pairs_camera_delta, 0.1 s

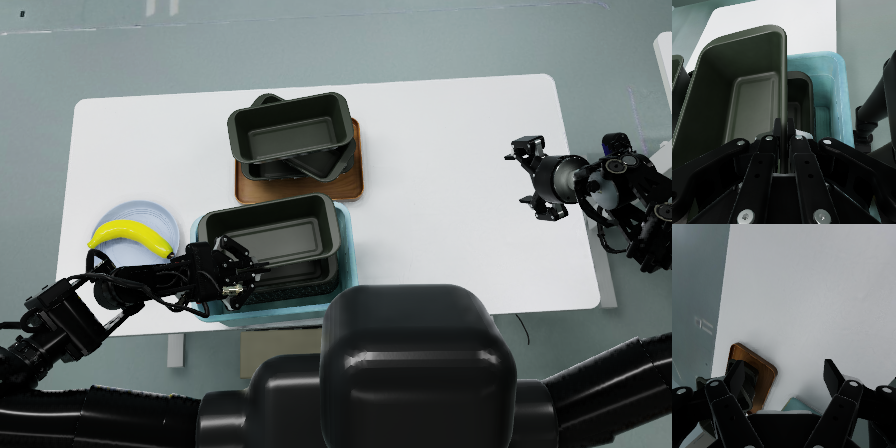R 324 -83 1013, -21 -10 97, 36 92 17, 79. L -133 79 1017, 68 -6 73, 19 98 -9, 9. Camera 1227, -1 -33 -94

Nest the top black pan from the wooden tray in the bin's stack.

R: position x=+0 y=+0 z=+0 grip=+1 | L: position x=-9 y=+19 z=-6 rotation rx=+0.4 ry=+1.4 rz=+2.2 grip=-9
